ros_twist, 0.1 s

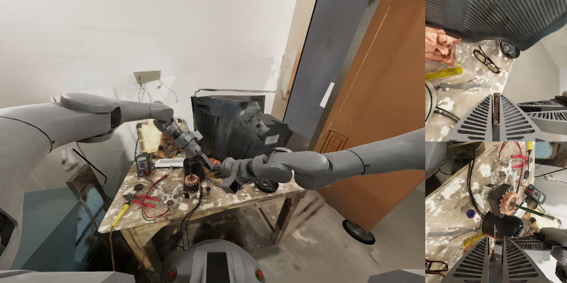R 353 14 172, 59 54 -60, 16 65 74, 25. L 406 31 160, -15 -66 -73, -59 -53 60, 11. Base. Camera -121 26 589, 89 -1 -45, 0 -100 1

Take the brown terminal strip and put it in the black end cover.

right_twist: {linear: {x: 0.080, y: 0.057, z: -0.057}, angular: {x: 0.00, y: -0.02, z: -0.02}}
right_gripper: {position: 0.025}
left_twist: {linear: {x: 0.000, y: 0.000, z: 0.000}, angular: {x: 0.00, y: 0.00, z: 0.00}}
left_gripper: {position: 0.006}
cmd_vel: {linear: {x: 0.000, y: 0.000}, angular: {z: 0.00}}
